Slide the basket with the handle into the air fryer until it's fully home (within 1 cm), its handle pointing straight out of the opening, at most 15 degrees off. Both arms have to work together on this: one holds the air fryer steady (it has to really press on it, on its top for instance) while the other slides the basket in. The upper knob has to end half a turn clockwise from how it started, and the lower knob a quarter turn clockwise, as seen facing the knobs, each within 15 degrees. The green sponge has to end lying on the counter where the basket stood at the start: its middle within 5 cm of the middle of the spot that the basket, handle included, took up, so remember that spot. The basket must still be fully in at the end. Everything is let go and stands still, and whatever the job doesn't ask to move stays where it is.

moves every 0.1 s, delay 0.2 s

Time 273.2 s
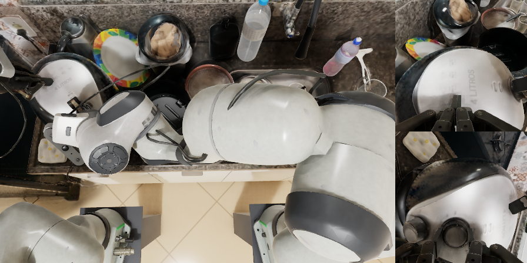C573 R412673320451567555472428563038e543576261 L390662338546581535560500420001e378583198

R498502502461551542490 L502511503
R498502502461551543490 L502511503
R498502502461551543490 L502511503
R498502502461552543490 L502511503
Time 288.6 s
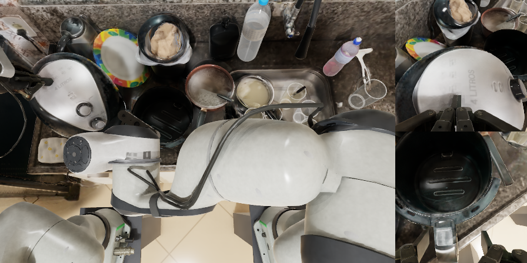C573 R453697298517595527584500446075e544574253 L390662338546581535560500420001e378583198

R480508495503495498500 L502511503
R481508496503495498500 L502511503
R481508496503495499500 L502511503
R483509497502496499500 L502511503
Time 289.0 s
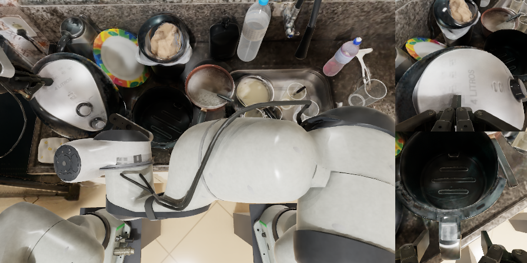C573 R450697297518594531587499451075e542575255 L390662338546581535560500420001e378583198

R486509497502497500500 L502511503
R488509498 L502511503
R490508499 L502511503
R490508499 L502511503
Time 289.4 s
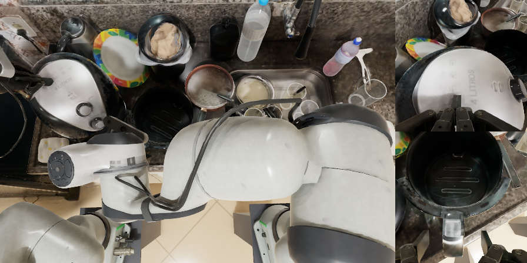C573 R448697297518593532588499453075e540576256 L390662338546581535560500420001e378583198

R491508498 L502511503
R491508497 L502511503
R494506497 L502511503
R496503499 L502511503
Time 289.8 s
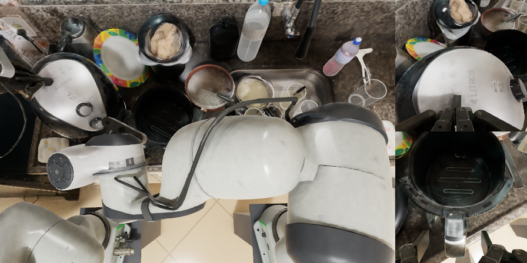C573 R447698297518593533589500454075e539576257 L390662338546581535560500420001e378583198

L502511503
L502511503
R501498500 L502511503
R502498500 L502511503
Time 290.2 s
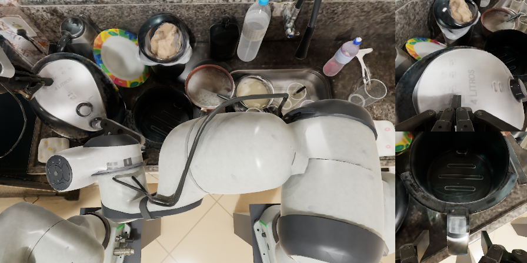C573 R446700296517593533589500454075e538577258 L390662338546581535560500420001e378583198

R502499500 L502511503
R502499501 L502511503
R502499501 L502511503
R502499501 L502511503
R502499501 L502511503
R502499501 L502511503
R505512504 L502511503
R508525507 L502511503
R509536508 L502511503
R507543507 L502511503
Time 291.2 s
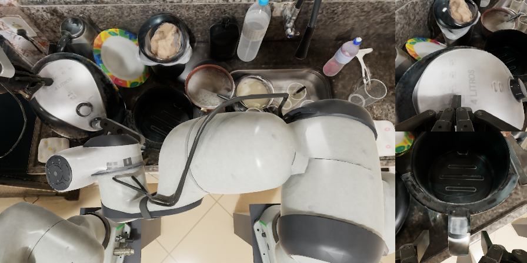C573 R446700297518592535589500454075e538578259 L390662338546581535560500420001e378583198

R504542505 L502511503
R502537504497499501500 L502511503
R501530503 L502511503
R500524502 L502511503
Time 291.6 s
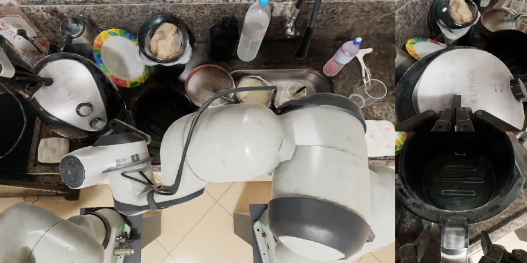C573 R449710300519592535589499454075e536580263 L390662338546581535560500420001e378583198

R499519501 L502511503
R499517501 L502511503
R499516501 L502511503
R499516501 L502511503
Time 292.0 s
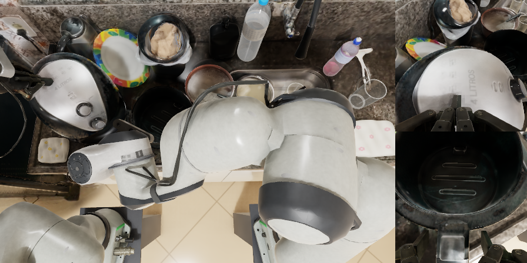C573 R450714302519592534589499454075e535582266 L390662338546581535560500420001e378583198

R500517501 L502511503
R499516500 L502511503
R499514499 L502511503
R499512499 L502511503
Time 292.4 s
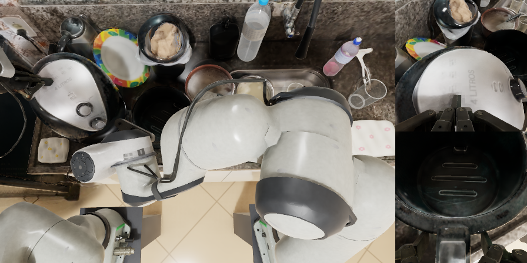C573 R450716303519592534589499454075e534583267 L390662338547581535560500420001e378583198

R499510499 L502511503
R499509498 L502511503
R499508498 L502511503
R499506498 L502511503
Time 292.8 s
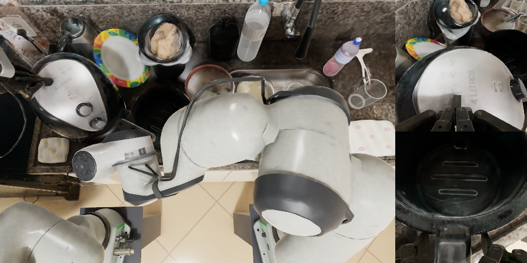C573 R450718303518592533589499454075e534584268 L390662338547581535560500420001e378583198

R500503498 L502511503
L502511503
R500498499 L502511503
R500498499 L502511503
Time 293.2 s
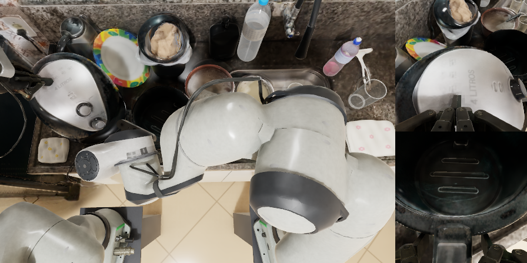C573 R450720302517593533589499455075e533584268 L390662338547581535560500420001e378583198

R500498500 L502511503
R501498500 L502511503
R501498500 L502511503
R501498500 L502511503
R501498500 L502511503
R501498500 L502511503
R501498500 L502511503
R501498500500500500460 L502511503
R501498500500500500460 L502511503
R501498500500500500460 L502511503
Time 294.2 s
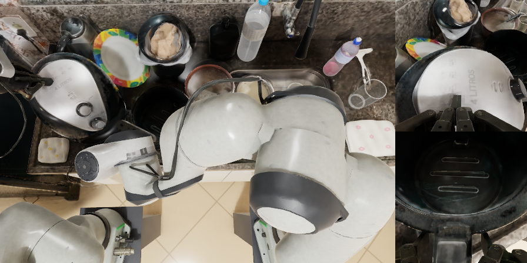C573 R450720302517593533589499455075e533584268 L390662338547581535560500420001e378583198

R501498500500500500460 L502511503
R501499500500500500460 L502511503
R501499500500500500460 L502511503
R501499501500500500460 L502511503
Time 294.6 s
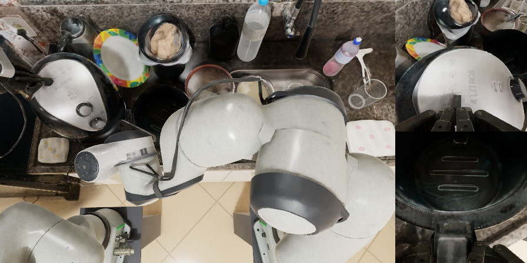C573 R450719302517593533589500455043e533584268 L390662338547581535560500420001e378583198

R501499501500500500460 L502511503
L502511503
L502511503
L502511503
L502511503
R500481495501500500490 L502511503
R499462489502500499490 L502511503
R500461475502494499490 L502511503
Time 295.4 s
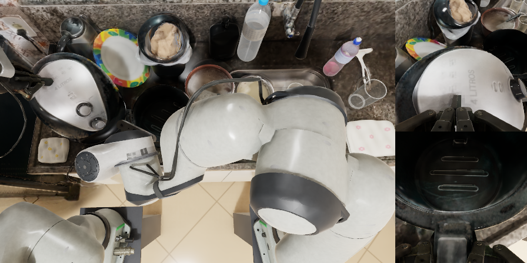C573 R450719302517593533589500455043e534583267 L390662338547581535560500420001e378583198

R503463463502487499490 L502511503
R506471463502485498490 L502511503
R510480461502481498490 L502511503
R511484461502478499490 L502511503
